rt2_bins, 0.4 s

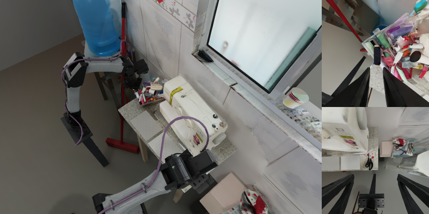R 276 -346 301, 46 0 -89, -2 -100 -2, 90. L 380 258 90, 12 12 -98, 59 -81 -3, 26. Camera 42 -423 1096, 32 41 -85, 78 -62 0

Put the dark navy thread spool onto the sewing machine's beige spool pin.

0 128 128 128 128 128 128 0 128 128 119 127 128 128 183
